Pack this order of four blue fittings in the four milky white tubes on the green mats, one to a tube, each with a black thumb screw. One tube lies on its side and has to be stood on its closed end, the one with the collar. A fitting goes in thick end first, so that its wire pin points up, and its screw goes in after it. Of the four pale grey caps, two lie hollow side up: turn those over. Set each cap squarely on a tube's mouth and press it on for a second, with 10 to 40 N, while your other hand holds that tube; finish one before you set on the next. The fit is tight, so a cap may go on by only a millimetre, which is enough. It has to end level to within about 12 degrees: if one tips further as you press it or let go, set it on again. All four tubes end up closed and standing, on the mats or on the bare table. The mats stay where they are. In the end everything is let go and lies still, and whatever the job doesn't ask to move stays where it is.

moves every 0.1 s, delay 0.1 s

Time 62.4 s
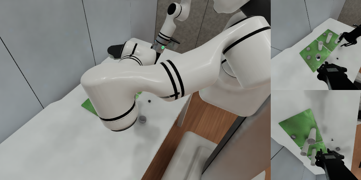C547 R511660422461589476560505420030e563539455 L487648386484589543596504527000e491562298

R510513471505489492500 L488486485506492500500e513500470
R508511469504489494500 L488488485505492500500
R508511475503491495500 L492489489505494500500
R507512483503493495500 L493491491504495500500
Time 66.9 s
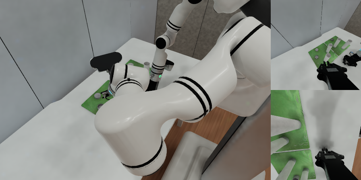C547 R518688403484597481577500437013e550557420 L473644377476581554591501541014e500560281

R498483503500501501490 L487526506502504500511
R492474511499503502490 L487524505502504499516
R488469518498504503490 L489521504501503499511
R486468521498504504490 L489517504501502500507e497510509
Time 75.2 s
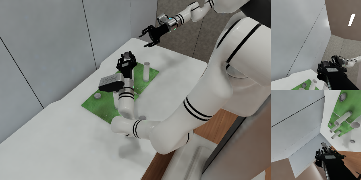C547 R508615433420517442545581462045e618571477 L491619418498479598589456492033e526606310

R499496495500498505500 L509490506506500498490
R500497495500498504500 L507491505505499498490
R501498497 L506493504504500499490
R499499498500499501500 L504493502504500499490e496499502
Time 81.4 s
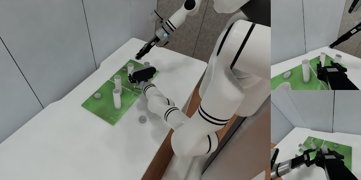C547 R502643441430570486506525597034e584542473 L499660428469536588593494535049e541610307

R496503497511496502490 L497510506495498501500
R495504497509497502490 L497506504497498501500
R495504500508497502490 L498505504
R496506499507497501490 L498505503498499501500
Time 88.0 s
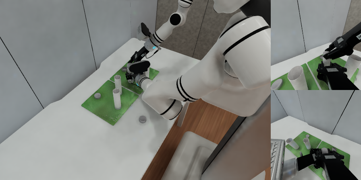C547 R491658442435576499498500600034e563546456 L492671444465543583592499539031e521603332

R501501499500500500516
R501501499500500500512
L495501498e495497502
R504494502 L495500498500499500522e495496503
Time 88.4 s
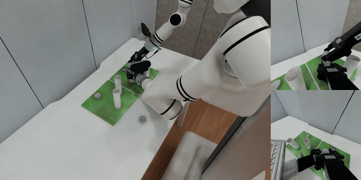C547 R491658442435576499498499600048e563546456 L493671445466543584592498538031e521603332

R506488503 L496500498500500501522
R504479514500502501500 L498500499500500500516
R503473522500503502500 L499501499
R502482531500504502500
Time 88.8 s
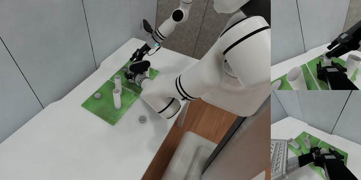C547 R494653444435576499499500600048e565542458 L492671445466542584592499538052e520602333

R500492535501505502500
R500510534500506502500 L501497496
R499522530500506502500 L503495491
R502521519500504500500 L503497492e493498493
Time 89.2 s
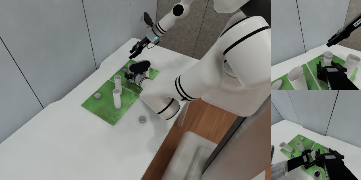C547 R493652457433574504506500600048e570542463 L493670444466543584593500538052e519602331

R501525510500503500500 L505493486e492498485
R497529509500503502500 L509489480
R501532509499503501500 L510491478
R501528506499503500500 L509492481
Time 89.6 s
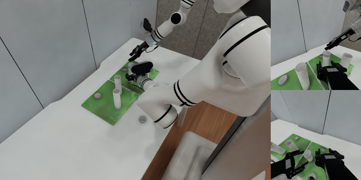C547 R492662463432573508511499599048e571553465 L495667437466542584592500538052e516602324

R500523505 L508492484
R499519501500501500500 L506494486
R500516502500502501500 L505496488
R499513501 L504497491
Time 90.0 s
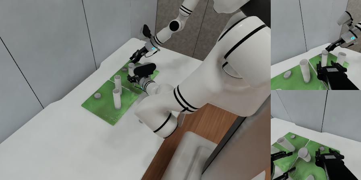C547 R492670465432572510513499599048e572562464 L497664431466542584592499538052e515601317

R500509501 L503498494e505503491
R499507500 L503499495e507504492
R498507501 L502498495
R498508501 L503497496
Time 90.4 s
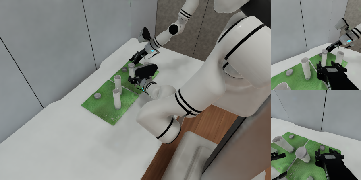C547 R491673466431572510514499599048e573566463 L498663429466543584592499538052e516602313

R499508501499501500500 L502498496
R499507501 L502499496
R500504500 L501500497
L500501498
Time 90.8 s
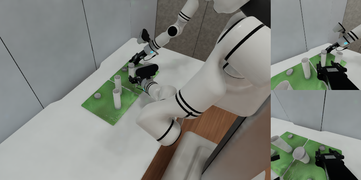C547 R490676466431572510515500599048e573569462 L499662427466542584592499538052e516602312

hold
hold
R496505500
R492509501
R487515501 L501496500501501499500
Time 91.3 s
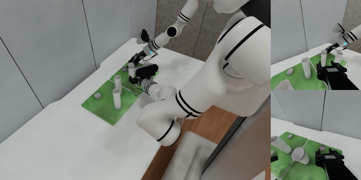C547 R489677466431572510515500599048e573571461 L499662427466542584592499539052e516601311

R484520501 L501490500502502498500
R487521500 L501483500503503497500
R493521499 L500479500503503495500
R499516500 L500473501504504494500
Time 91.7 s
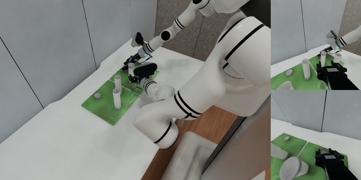C547 R481681467430570510515501599048e575582455 L499658427470541586593494536052e514599308

R505516500 L501468502505505493500e489487484
R503508498500500499493 L501465501505506492500e489485483
R504506498500501499493 L501464500505505491500
R501501499500500500486 L500463500505505492500
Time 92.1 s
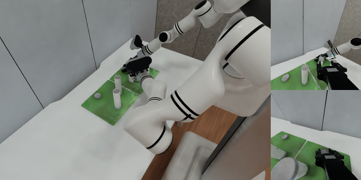C547 R482685467431572511516500599044e577589451 L500646426480539590594482529052e508593302

R498498500500500500486 L502461501506506492500
R500500501500500500486 L501462499506506492500
R500500501500500500486 L502463498506506492500
R502494501500500500493 L503469496505506492500
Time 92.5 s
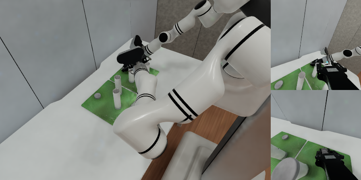C547 R481685467431572511515500599034e577588451 L500631426492534594593469519052e505587297

R501486499499500501493 L503474493505506492500
R499471498495499504493 L503481491505505492500
R497458499493499508490 L503486491505505492500
R501470505496499506490 L502492495504503495500
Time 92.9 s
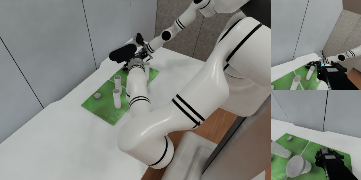C547 R482679464429570506514506599034e577582458 L502622423503527596590458509052e508587292

R505474504494499506490 L501502498503502496500
R507470496490498508490 L504510499503503495500e511513505
R512481500493498506490 L502509499502502495500
R517486500492499505490e542524500 L501507501502501496500
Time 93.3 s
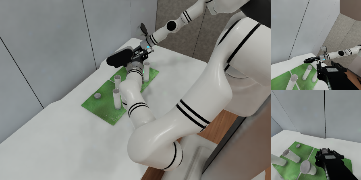C547 R482665463421561497510518598034e590582466 L504623422509523597588452503052e513592292

R513477490488498507490 L502506503503502497500
R511483492490498506490 L501505502502502497500
R513484490490498506490 L499504503
R512475486488498508490 L500503506501500499500
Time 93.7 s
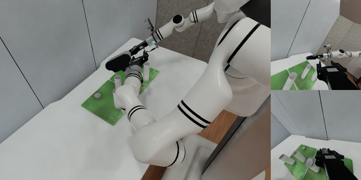C547 R486656461416552487505531595034e604590465 L504626422512520597586449500052e515595294

R509481490491499506490 L502501506
R511482489491499507490 L500499503498496479500
R512473485488498510490 L500499501495492459500
R511482488490498507490 L499501500496494469500
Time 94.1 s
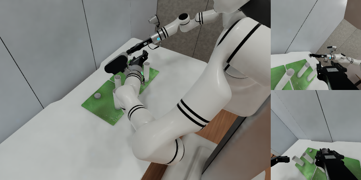C547 R490646456411540478498544590034e612595461 L504627424513519597572431504052e514595295

R512484486491498506490 L501500501496494469500
R515477483489498509490 L500499501494492457500e485487500
R513483487491499507490 L500500501496495470500e487488501
R514487485490499507490 L501500501496495470500
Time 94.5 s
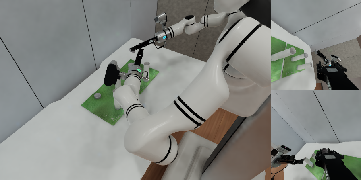C547 R495638450408527470490556582034e618599457 L504627424513519597527405515052e510591295

R514483483490498509490 L501500500495493462500
R514487484490499507490 L500500500495494468500
R511489488492499506490 L501499501496495474500
R510490490494499506490 L501499501497495476500
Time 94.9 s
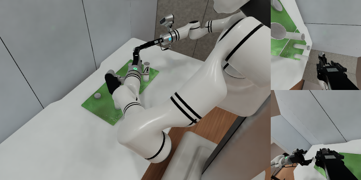C547 R500633443407514465481565574034e622602451 L504627424513519597479405522052e507588295

R508492492495500504490 L501500501497496478500
R507494495496500503490e505501496 L501500501497497482500
R505494496497500503490 L500499501498497487500
R505496498497500503490 L501499501499498489500
